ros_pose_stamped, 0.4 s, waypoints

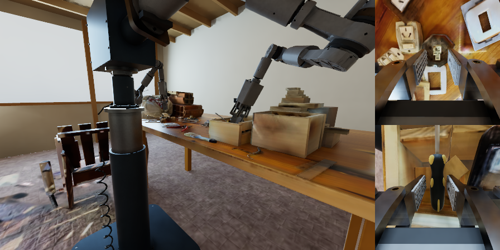R 340 -304 78, -11 36 -93, 99 -3 -13, 32. L 384 332 119, 6 -7 -100, -76 -65 0, 33. Camera -275 -659 200, 66 73 -18, 74 -67 0
right_pose: {position: {x: 0.3403, y: -0.3038, z: 0.0779}, orientation: {x: -0.712, y: -0.675, z: -0.085, w: 0.174}}
right_gripper: {position: 0.0325}
left_pose: {position: {x: 0.3844, y: 0.3315, z: 0.1185}, orientation: {x: 0.906, y: -0.420, z: 0.043, w: 0.018}}
left_gripper: {position: 0.0326}

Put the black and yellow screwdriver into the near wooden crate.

right_pose: {position: {x: 0.3436, y: -0.3063, z: 0.1078}, orientation: {x: -0.716, y: -0.673, z: -0.083, w: 0.168}}
right_gripper: {position: 0.0344}
left_pose: {position: {x: 0.3845, y: 0.3316, z: 0.1185}, orientation: {x: 0.906, y: -0.421, z: 0.043, w: 0.017}}
left_gripper: {position: 0.0342}
